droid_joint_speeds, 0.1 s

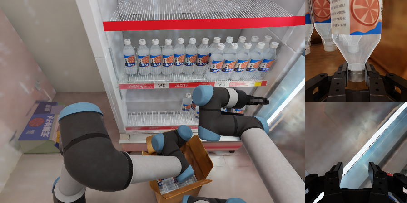R joints -190 -110 128 -147 -156 184, 352 -457 717, 10 -94 -32, 68 30 -67, 40. L joints -248 -64 111 -117 -82 99, 331 -59 286, -1 37 -93, -21 91 37, 23. Camera -59 0 1216, 67 -3 -74, -7 -100 -2

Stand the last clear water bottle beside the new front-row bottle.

[0.00, 0.00, 0.00, 0.00, 0.00, 0.00, 0.53, 0.04, -0.13, 0.05, -0.16, -0.11, 0.03, 1.00]
